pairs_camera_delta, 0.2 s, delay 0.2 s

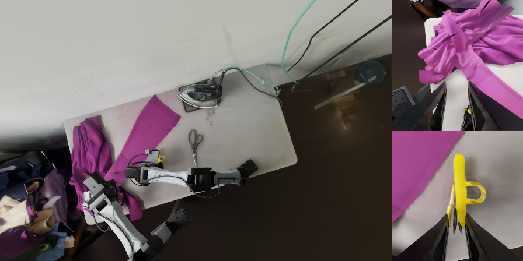R -212 195 1185, 3 -1 100, 100 -5 -3, 30. L -395 283 1016, -31 21 93, -28 -95 12, 40. Camera 1236, 0 -11 -99

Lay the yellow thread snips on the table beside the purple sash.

R: position x=-6 y=-1 z=+10 rotation rx=+3.0 ry=-1.1 rz=+1.5 grip=-7 | L: position x=+0 y=+0 z=+0 grip=+1
